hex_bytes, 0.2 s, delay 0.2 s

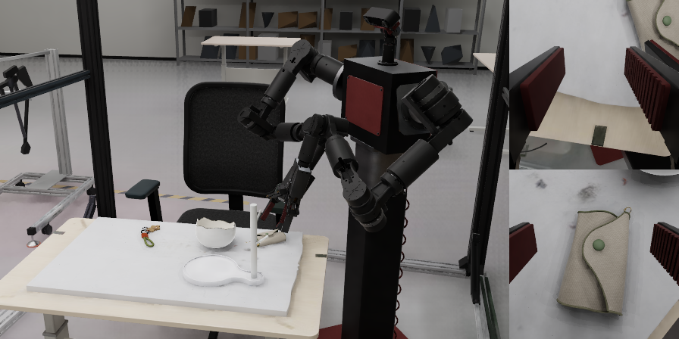R 52 855 1793, -55 74 -40, -59 0 81, 84. L 97 810 1697, -25 97 7, -5 -8 100, 48. Camera 920, 0 34 94, 100 0 0

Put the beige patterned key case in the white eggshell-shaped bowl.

78E8178757997FE87A16B8008008008008008006B7
